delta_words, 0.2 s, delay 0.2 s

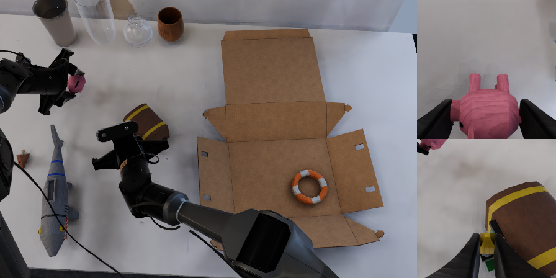R -173 786 385, -26 56 79, 95 -1 32, 11. L -327 799 544, 28 81 51, 43 -59 68, 56. Camera 857, 2 90 44, 100 -2 0

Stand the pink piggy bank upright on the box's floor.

R left 1 down 7 away 1 tipleft 1 close 11 L left 2 down 3 tipnear 8 ccw 13 tipright 12 close 11
